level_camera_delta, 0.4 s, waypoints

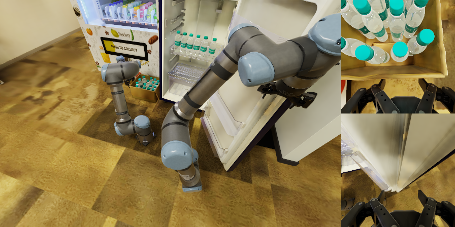R 395 368 392, 31 88 36, 77 -2 -63, 88. L -429 974 1303, 19 98 -7, -33 -1 -95, 88. Camera 1095, 0 74 67, 100 0 0

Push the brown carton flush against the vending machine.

L507498498500500500499
